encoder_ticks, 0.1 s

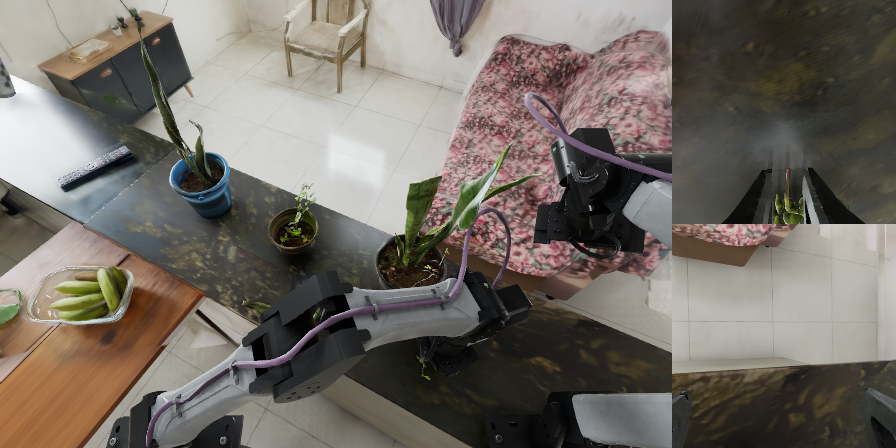R joints 0 81 67 -61 32 17, 288 -398 201, 23 -53 -82, -42 -81 41, 89. L joints -73 144 120 -67 0 -9, 142 -148 19, 0 1 -100, -90 -43 -1, 15. Camera -42 41 692, 59 0 -80, -1 -100 0
2051,2968,2814,1352,2413,2246,89,1216,3682,3413,1290,2045,1951,15

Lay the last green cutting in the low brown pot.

2051,2968,2814,1352,2413,2246,90,1216,3682,3413,1290,2045,1951,3
